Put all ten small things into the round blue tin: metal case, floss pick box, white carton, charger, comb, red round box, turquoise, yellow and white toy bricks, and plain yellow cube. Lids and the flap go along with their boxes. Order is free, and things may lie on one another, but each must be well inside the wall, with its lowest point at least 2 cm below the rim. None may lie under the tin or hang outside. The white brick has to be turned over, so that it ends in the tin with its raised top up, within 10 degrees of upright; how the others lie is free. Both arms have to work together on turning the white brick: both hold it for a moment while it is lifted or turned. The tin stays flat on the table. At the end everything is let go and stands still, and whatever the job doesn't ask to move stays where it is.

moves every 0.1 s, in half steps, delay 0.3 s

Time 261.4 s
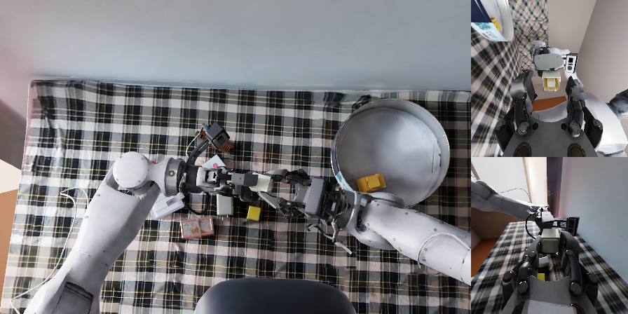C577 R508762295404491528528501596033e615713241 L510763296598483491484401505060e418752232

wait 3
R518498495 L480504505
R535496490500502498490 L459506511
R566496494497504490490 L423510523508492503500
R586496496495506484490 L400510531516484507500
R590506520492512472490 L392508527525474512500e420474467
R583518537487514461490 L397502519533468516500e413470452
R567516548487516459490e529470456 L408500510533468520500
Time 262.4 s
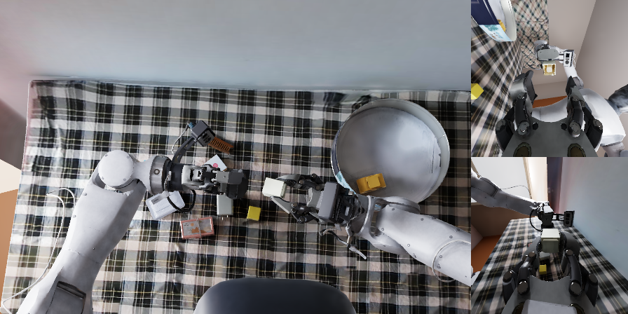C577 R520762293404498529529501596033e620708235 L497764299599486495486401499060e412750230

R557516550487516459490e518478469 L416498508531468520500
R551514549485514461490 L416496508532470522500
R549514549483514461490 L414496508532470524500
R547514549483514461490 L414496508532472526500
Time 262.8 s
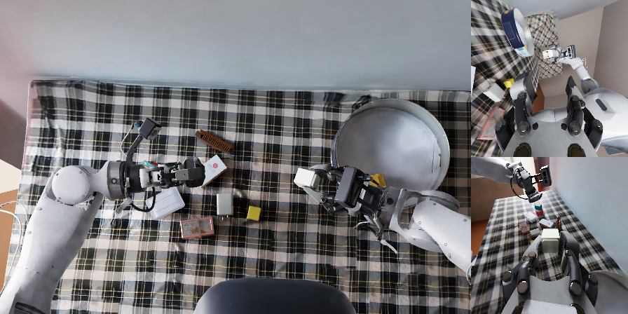C577 R534768301413531537540501592033e626701227 L478764303599497516501404473060e398745220

R547516549481512461490 L414496508530472528500
R547518551479512461490 L412496508528472530500
R548518553479514461490 L410494508526474532500
R543520551479512461490e469486550 L410494508524474534500e484474439
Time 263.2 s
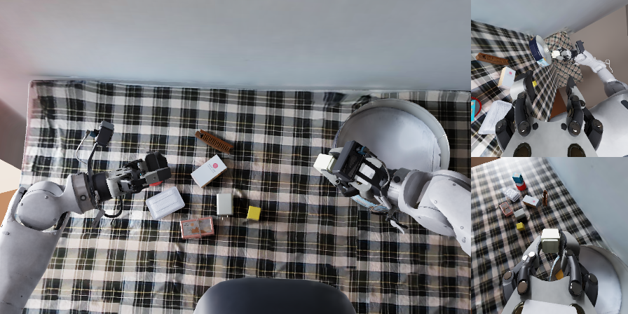C577 R545774310430561538549502587033e626696229 L461764306592509538527415455060e388738208

R543522549477512461490e462490557 L408494508524474536500e494482440
R541522551476514466490 L406492510522476537500
R543524551476512466490 L404492510519476539500
R537556548478510467490 L402492510517476541500
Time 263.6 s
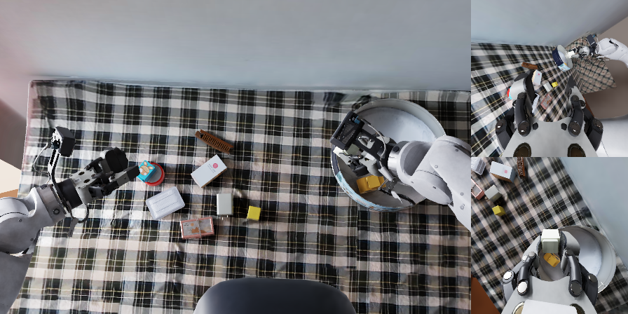C577 R557779319456584532559501581033e620692238 L442764308579522557556435449060e383731196

R531588540478510471490 L400490511515478541500
R515606517485506483490 L398490511511480543500
R500602506496500494490e462566525 L399490513509480546500e505494478
R498582496e479558509 L405490512505482542500e503496486
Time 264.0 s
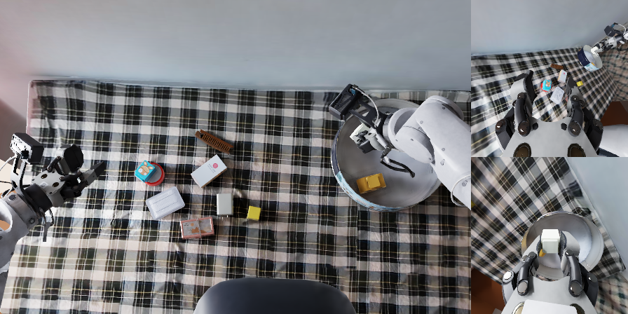C577 R566790329479596519566500575033e609694250 L421763310559535573580461454060e383728187

R494560496 L408490510501484538500
R492532501 L426490509500490532500
R494518500 L444490508500494526500
R496508500500500500516 L468494504499496514500
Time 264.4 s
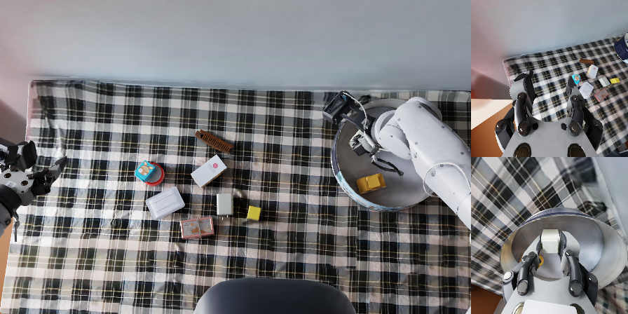C577 R567806329482597517566499575033e602703255 L401763313536548580593490465060e382726184

R496504500500500500516 L490496503
R496502500500500500513
R496502500
hold
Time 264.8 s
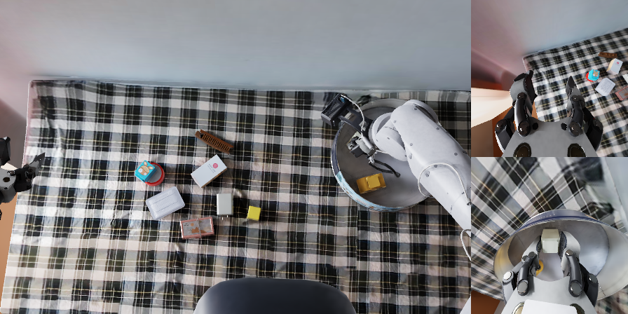C577 R567808329482597517567500575044e600705256 L394762314528552581595500468060e381724184

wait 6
R498474500
R498450500500500502500
R482414503
R470396502502502504500
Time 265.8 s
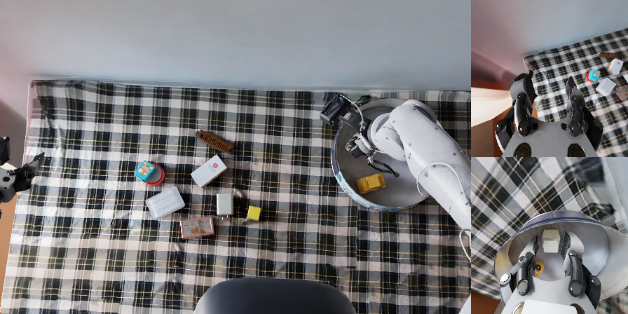C577 R566807329482597516566500575046e601704255 L394762314528552581595500468060e381724184

R420410503507500510500
R388434499509500509500e496494502
R363468491509498509506e479516513
R351490490509498513506
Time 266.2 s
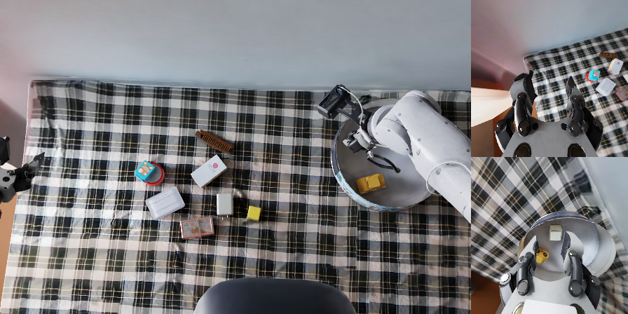C577 R559790330479596519568500573046e603698255 L394762314528552581595500468060e381724184

R351504486507498512506
R351504486507498512500
R349510486509498511505e436544526
R351518486509498509500e429554523
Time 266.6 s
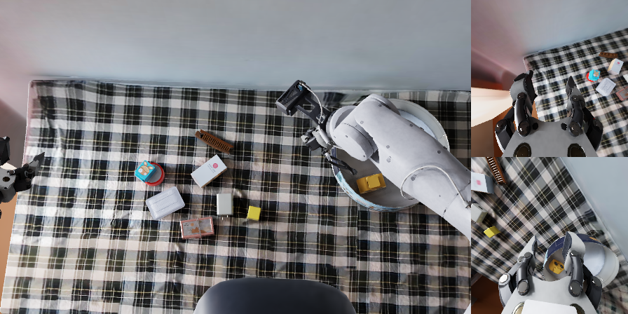C577 R531786329473593526569500573052e597700258 L394762314528552581595500468060e381724184

R363530485505498510500
R375534488505498510500
R409534490505500508500
R433532490
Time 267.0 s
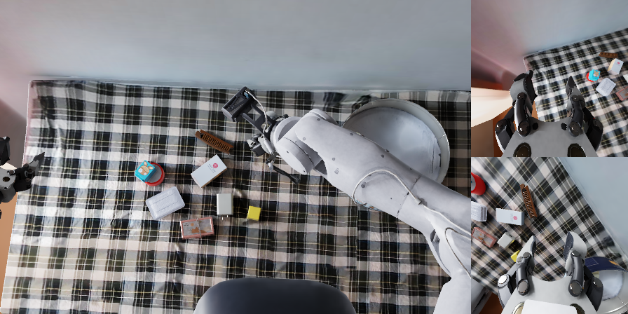C577 R503789328467589531569500573056e585708262 L394762314528552581595500468060e381724184

R468520496
R488508499e492514497
Re504510496
hold
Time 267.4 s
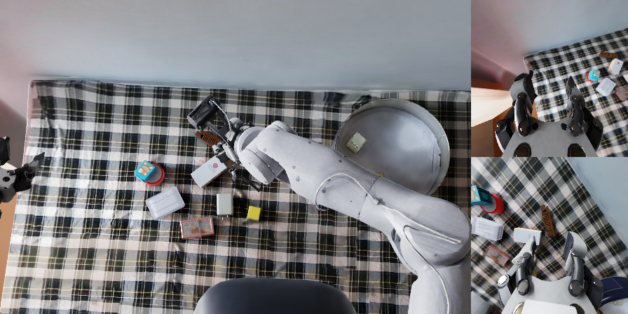C577 R488795326463587533569501573056e575713264 L394762314528552581595500468060e381724184

hold
R504500500
hold
hold
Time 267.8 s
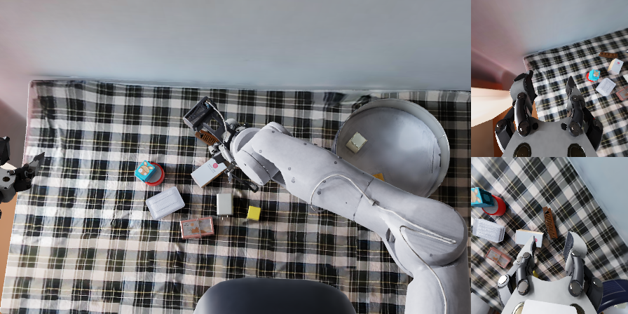C577 R488795326463587533569501573056e573715264 L394762314528552581595500468060e381724184

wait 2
R492518507502500500500
R487538513
R477562514
R471576516500502500500
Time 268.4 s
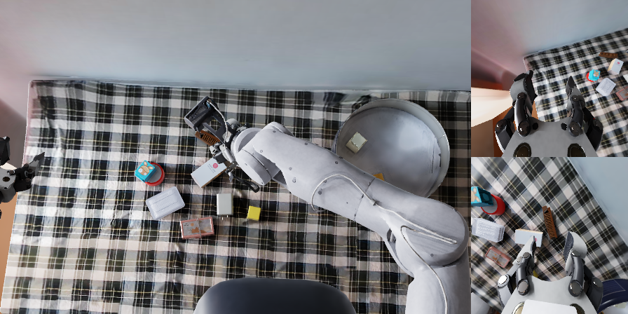C577 R488796328464587534569501572056e572716264 L394762314528552581595500468060e381724184

R475566514
R478550507
R486528505
R494518498
